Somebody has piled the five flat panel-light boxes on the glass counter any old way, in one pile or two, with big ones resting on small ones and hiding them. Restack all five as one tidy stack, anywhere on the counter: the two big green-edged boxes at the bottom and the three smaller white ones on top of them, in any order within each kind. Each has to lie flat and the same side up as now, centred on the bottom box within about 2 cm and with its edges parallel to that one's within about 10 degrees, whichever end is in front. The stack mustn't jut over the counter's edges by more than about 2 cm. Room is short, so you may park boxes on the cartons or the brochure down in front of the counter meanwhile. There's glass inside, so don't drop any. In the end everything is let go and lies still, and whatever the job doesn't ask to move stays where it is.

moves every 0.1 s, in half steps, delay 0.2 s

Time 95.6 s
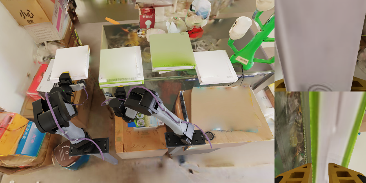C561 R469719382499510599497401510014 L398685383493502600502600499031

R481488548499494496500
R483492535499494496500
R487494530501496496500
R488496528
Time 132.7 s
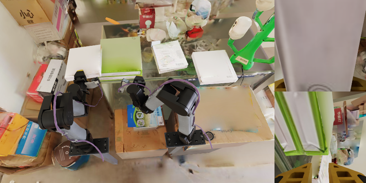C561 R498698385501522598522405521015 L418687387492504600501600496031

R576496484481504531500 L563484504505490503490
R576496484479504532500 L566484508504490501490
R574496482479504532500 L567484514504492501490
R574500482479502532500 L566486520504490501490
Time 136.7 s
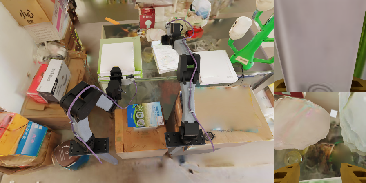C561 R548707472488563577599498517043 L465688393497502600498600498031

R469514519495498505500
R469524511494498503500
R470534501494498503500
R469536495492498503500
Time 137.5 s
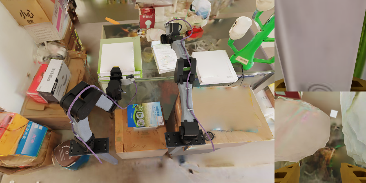C561 R548712478488563577599498517043 L465688393497502600498600498031

R469516497
R468512493
R468512493
R468512493494498503500
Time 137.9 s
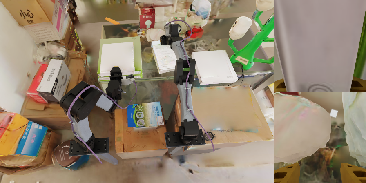C561 R548715479488563577599498517043 L465688393497502600498600498031

R468512493
R468512491494498503500
R472512492
R481510493
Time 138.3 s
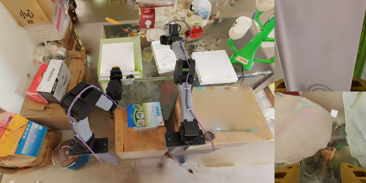C561 R547715479488563577599498517043 L465688393497502600498600498031

R493510493
R503510495
R506510497
R506508497
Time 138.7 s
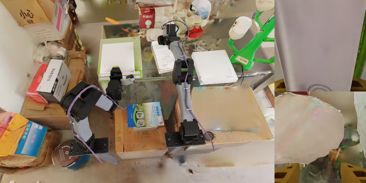C561 R543715479486563576598500518043 L465688393497502600498600498031

R506508497
R506508497
R506508497
R506508497
R506508497
R504508497
R502506498
R502506498
R502506498
R502506498
R500506498
R500506498
R500506498
R502506498
R502506498
R502506498
R502508488 L502508500
R504510475496500499500 L502518500504500497490
R508514460491500497500 L502534500502500498490
R508516448486500498500 L504540497502502498490
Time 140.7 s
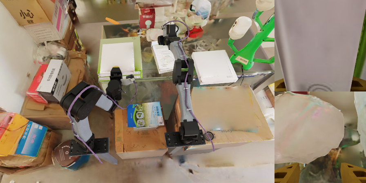C561 R543715479486563577598500518043 L465689393497503600498600497031

R511520442481500497500 L501518496503502495527
R512524437477500496500 L501514496502502500527
R513526431475500496500 L499510494500500502540
R517528426475500496500 L497520492497500505525
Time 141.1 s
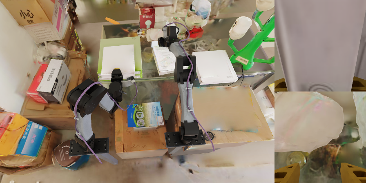C561 R544715474486563576598500518043 L465693394497502600500600498045

R518528420473500496500 L497526492495500505528
R519530418473502496500 L496534490491500508516
R521530416471502495500 L496544490487500510506
R523532413471502495500 L496548490483500511500
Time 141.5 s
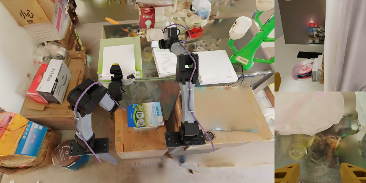C561 R544714468487566574598499518043 L466689395497496600503600504087

R524532411469500495500 L496548490483500511500
R526532409469500495500 L494548491483500511500
R526534407467500495500 L494546491483500511500
R525534403467500495500 L495540495485500510500
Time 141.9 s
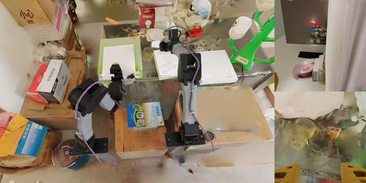C561 R545714460487570570598500518043 L466689394497495600503600505093

R521536416467500495500 L498528498489500508500
R519536426469500495500 L498522500491500508500
R515506445473500496500 L498518500491500506500
R512480451477500496500 L498512500494500503500
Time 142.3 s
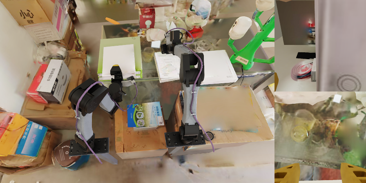C561 R547714454488573567598500518043 L466693393498499600501600501093

R513470453479500495500 L498506500
R512454460487500496500
R511440468494500499500 L498496500
R510428474502500498500 L498496500
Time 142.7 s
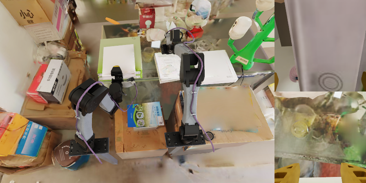C561 R547714452488576564598501518043 L466695393498502600498600498093

R509420482506500499500 L498496500
R510416488510500498500 L498496500
R511416492512500500500 L500496500
R510414498516500499500 L500496500
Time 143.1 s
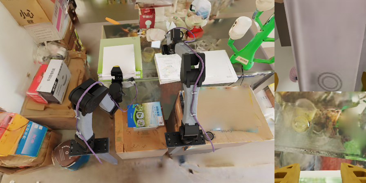C561 R547713449488579560598502517043 L466695393498502600498600498093

R510408500518500499500 L500496500
R509404503520500499500 L500496500
R507398507522500500500 L500496500
R506398511524498500500 L500496500
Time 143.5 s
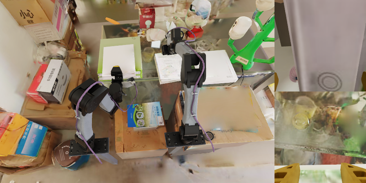C561 R548712447488581558598502517043 L466695393498502600498600498093

R506398515524498500500
R507398517526498500500
R505398517526498500500
R505398517526498500500
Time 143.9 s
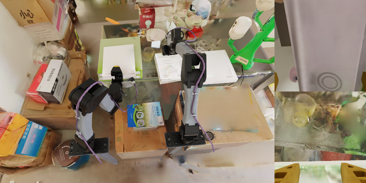C561 R548712446488581557599502517043 L466695393498502600498600498093

R505398517526498500500
R503402518526498500500
R501418518522498500500
R499446516518498499500
R498474512510498500500
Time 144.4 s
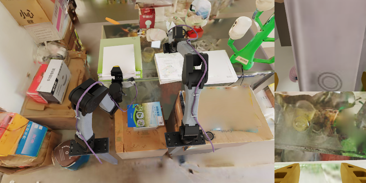C561 R549704446489578561599501516043 L466695393498502600498600498093

R497496509
R499502504
R498504502
R498504502
